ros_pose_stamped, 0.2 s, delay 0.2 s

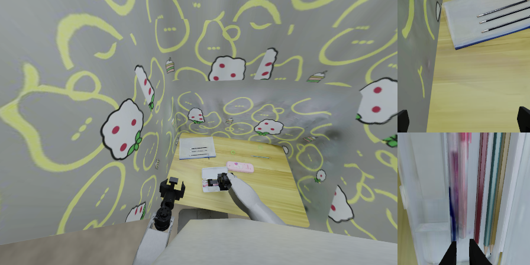R 321 -114 51, 7 -1 -100, 100 4 7, 10. L 309 194 193, 80 -6 -59, -18 -97 -15, 89. Base. Camera 160 62 910, 58 -2 -82, -2 -100 1
right_pose: {position: {x: 0.3211, y: -0.1140, z: 0.0509}, orientation: {x: 0.692, y: 0.721, z: 0.023, w: 0.028}}
right_gripper: {position: 0.0104}
left_pose: {position: {x: 0.3090, y: 0.1943, z: 0.1928}, orientation: {x: -0.884, y: 0.116, z: -0.451, w: 0.028}}
left_gripper: {position: 0.0890}
base: {forward: 0.0000, left: 0.0000, turn_left: 0.000}

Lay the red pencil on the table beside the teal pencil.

right_pose: {position: {x: 0.3256, y: -0.1130, z: 0.0444}, orientation: {x: 0.693, y: 0.720, z: 0.023, w: 0.029}}
right_gripper: {position: 0.0110}
left_pose: {position: {x: 0.3091, y: 0.1943, z: 0.1928}, orientation: {x: -0.884, y: 0.115, z: -0.452, w: 0.028}}
base: {forward: -0.0001, left: -0.0001, turn_left: 0.000}
